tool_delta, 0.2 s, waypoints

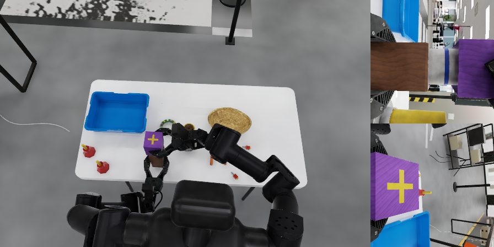R -132 1051 412, -86 50 5, 6 1 100, 73. L -120 1205 416, 7 -1 100, 100 -1 -7, 65. Camera 1298, 1 90 44, 100 -1 0

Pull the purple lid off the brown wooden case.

R523501487500501499486 L498498500501499501486
